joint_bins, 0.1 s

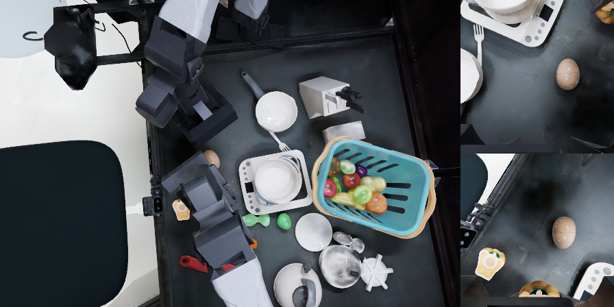R joints 9 126 112 -53 -4 -9, -162 -3 92, -19 35 -92, 87 49 0, 46. L joints -22 93 69 -58 -23 -67, -169 206 95, 21 -35 -91, -87 -49 -2, 66. Camera -119 31 704, 1 11 -99, 99 -14 0

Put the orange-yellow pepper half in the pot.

124 126 128 126 135 131 142 128 128 128 128 128 128 226
